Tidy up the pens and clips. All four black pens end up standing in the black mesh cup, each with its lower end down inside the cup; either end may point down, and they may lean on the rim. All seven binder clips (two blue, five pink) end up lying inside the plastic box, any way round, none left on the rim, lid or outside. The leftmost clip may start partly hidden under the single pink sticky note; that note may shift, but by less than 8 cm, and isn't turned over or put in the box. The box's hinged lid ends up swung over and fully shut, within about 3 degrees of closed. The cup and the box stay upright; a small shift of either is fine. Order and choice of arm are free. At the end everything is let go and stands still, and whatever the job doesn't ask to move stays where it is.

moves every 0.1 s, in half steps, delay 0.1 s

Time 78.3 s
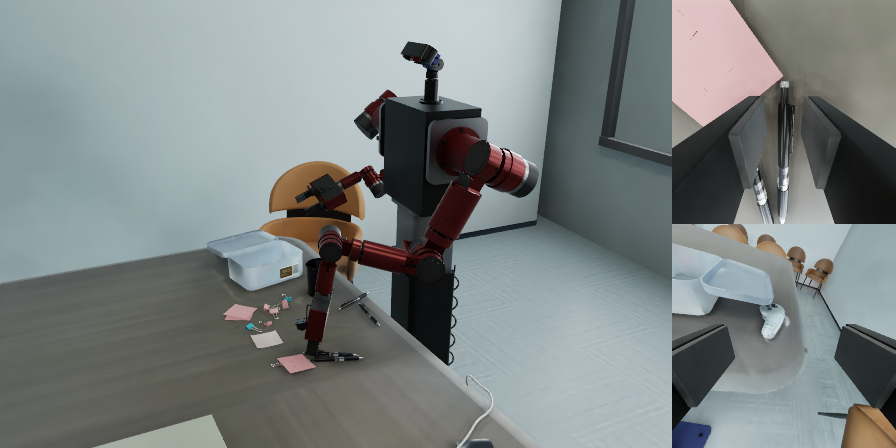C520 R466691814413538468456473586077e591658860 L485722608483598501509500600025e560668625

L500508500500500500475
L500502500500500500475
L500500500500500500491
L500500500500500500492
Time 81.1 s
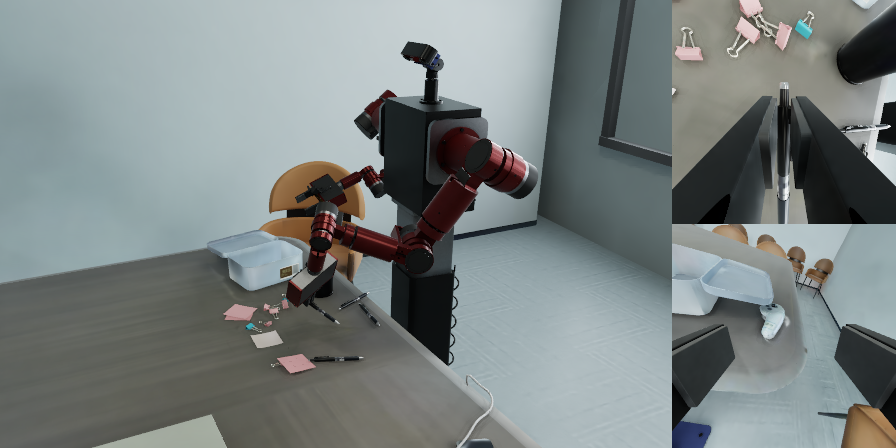C520 R466691814413538468456473586077e591658860 L479703661484578561573468560009e553664635

L500410649550550538492e483486534
L505400636547544539492e486488533
L509398619546540538492e486486531
L512400600544534538492e487486529
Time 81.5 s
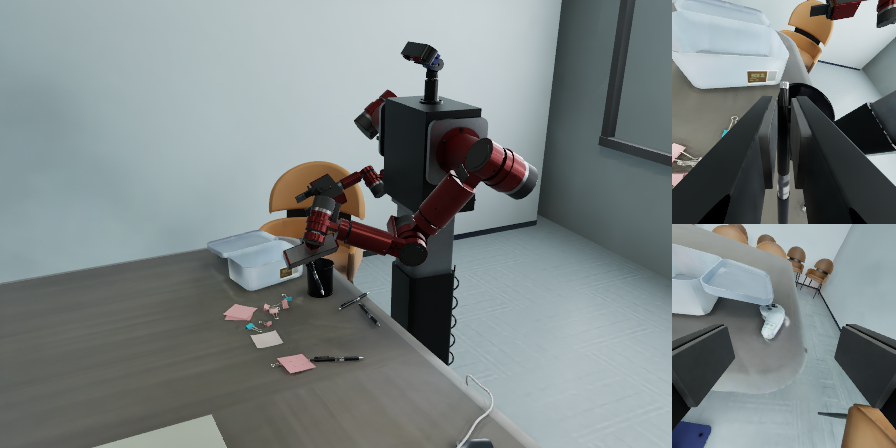C520 R466691814413538468456473586077e591658860 L480686687491551586594476524009e551662641

L511406581539524534492e491490524
L512422560532518529492e494492521
L511442540524514522492e494494515
L504466523513508511492e497496509
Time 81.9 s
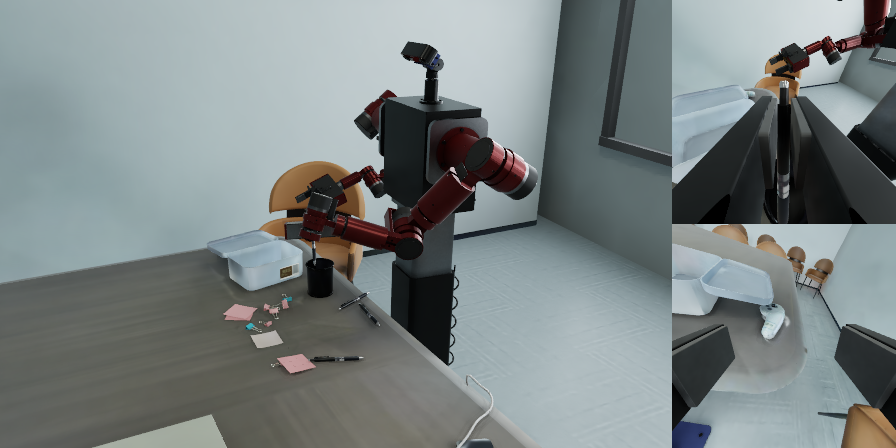C520 R466691814413538468456473586077e591658860 L482667703498524597600497503009e549660646

L501488509505502504492e499498504
L501496503
hold
hold
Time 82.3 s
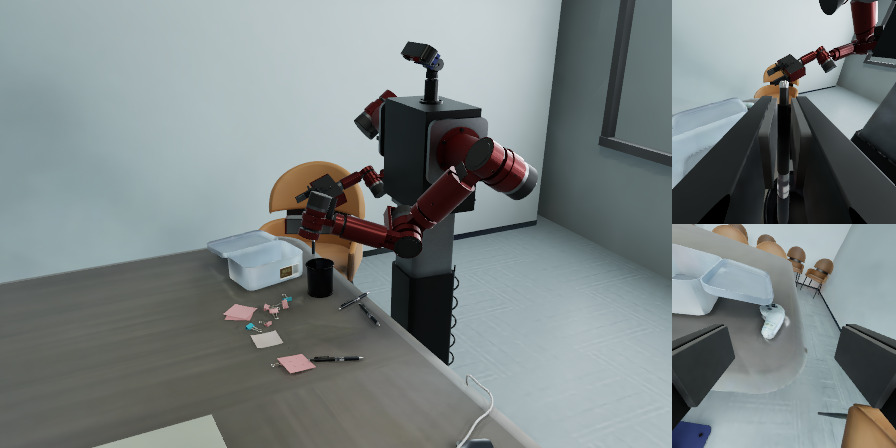C520 R466691814413538468456473586077e591658860 L483664705500520598600500500009e548659647

hold
L500512500
L500524500
L500528500
L500528500
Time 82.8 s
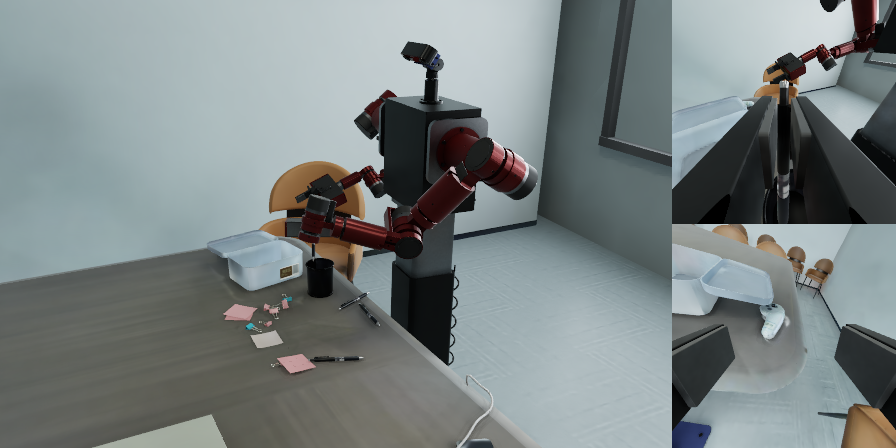C520 R466691814413538468456473586077e591658860 L483667705500520598600500500009e549660646

L501528498
L501528498
L500528500
L500528500
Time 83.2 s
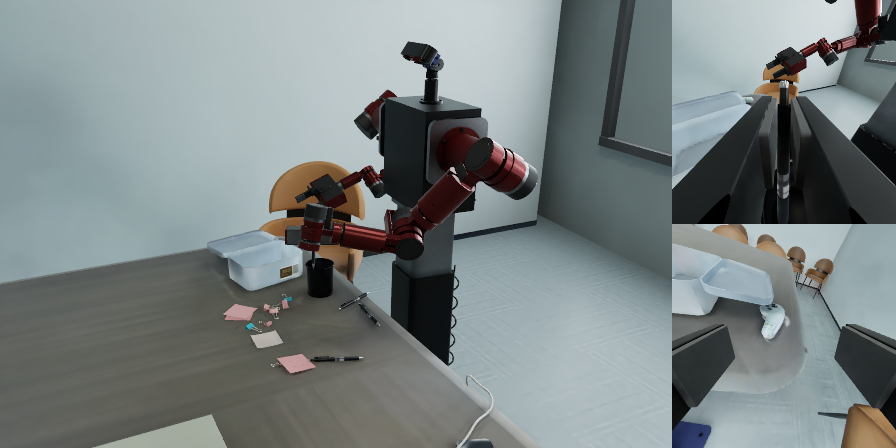C520 R466691814413538468456473586077e591658860 L483673705500520598600500500009e549660645

L501528498e502504484
L501528498e502502484
L501532498
L500528500
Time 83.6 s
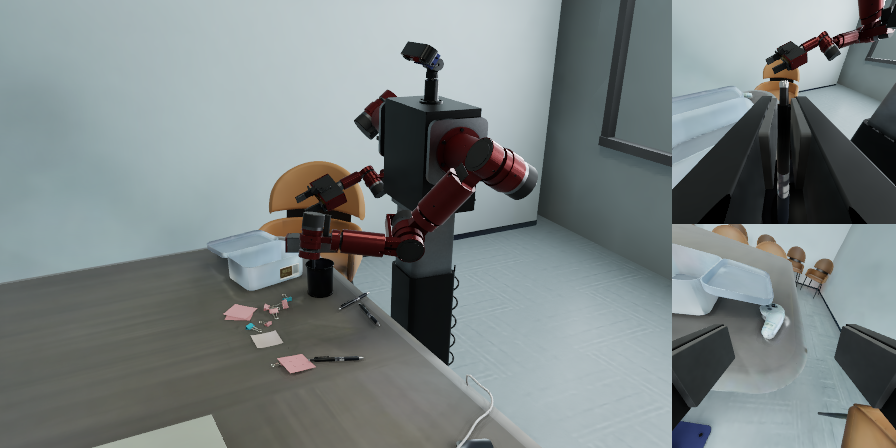C520 R466691814413538468456473586077e591658860 L483680705500520598600500500009e549660643

L500526500
L501526498
L499528497
L498526499
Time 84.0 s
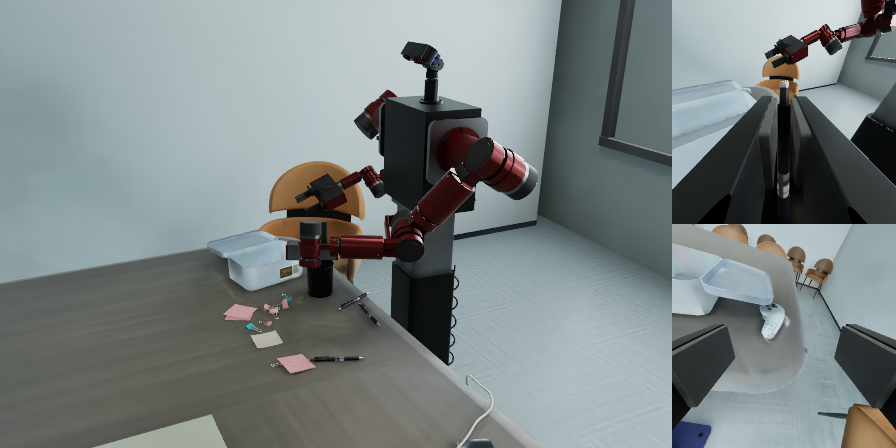C520 R466691814413538468456473586077e591658860 L483685705500520598600500500009e549660642

L500514500
L500514500
L498518499
L499516497
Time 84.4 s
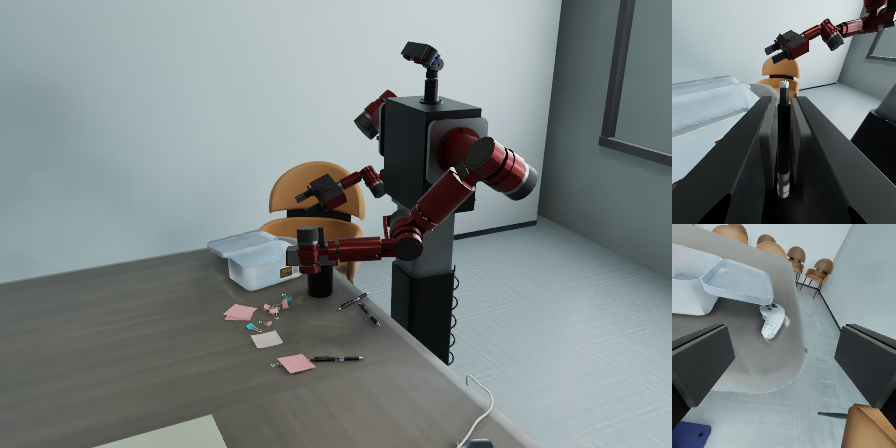C520 R466691814413538468456473586077e591658860 L483689705500520598600500500009e548659641

L501508498498500499527
L500502500498500499527
L500500500500500500515
hold
